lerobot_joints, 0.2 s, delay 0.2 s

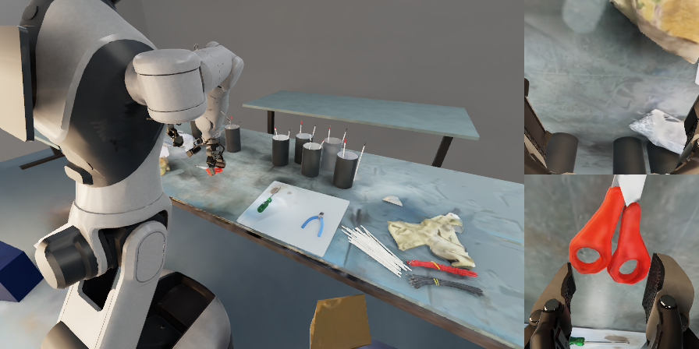R joints -166 109 121 -65 12 -24 37, 383 51 60, 0 0 -100, 98 19 0, 62. L joints -35 -42 66 -101 134 -25 35, 370 340 136, 0 0 -100, -8 100 0, 120. Camera -315 -642 592, 73 46 -50, 52 -85 -1
{"right_j1.pos": -165.8, "right_j2.pos": 109.3, "right_j3.pos": 120.8, "right_j4.pos": -64.5, "right_j5.pos": 12.2, "right_j6.pos": -24.3, "right_j7.pos": 37.1, "right_grip.pos": 52, "left_j1.pos": -35.0, "left_j2.pos": -42.3, "left_j3.pos": 65.5, "left_j4.pos": -100.6, "left_j5.pos": 133.6, "left_j6.pos": -24.8, "left_j7.pos": 35.0, "left_grip.pos": 100}

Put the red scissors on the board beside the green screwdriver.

{"right_j1.pos": -158.6, "right_j2.pos": 93.0, "right_j3.pos": 121.9, "right_j4.pos": -87.3, "right_j5.pos": 18.9, "right_j6.pos": -4.5, "right_j7.pos": 36.6, "right_grip.pos": 37, "left_j1.pos": -35.0, "left_j2.pos": -42.3, "left_j3.pos": 65.5, "left_j4.pos": -100.6, "left_j5.pos": 133.6, "left_j6.pos": -24.8, "left_j7.pos": 35.0, "left_grip.pos": 100}
